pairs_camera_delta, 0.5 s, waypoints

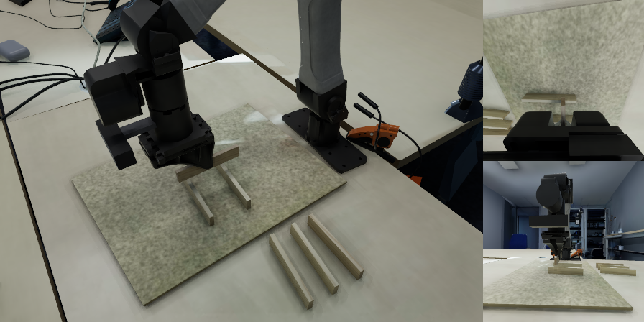R -58 1 637, 5 72 69, -51 -57 64, 6. Camera 496, -1 -73 -68

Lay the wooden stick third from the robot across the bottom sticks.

position x=-7 y=+2 z=+1 rotation rx=-0.5 ry=+0.5 rz=+2.2 grip=-6
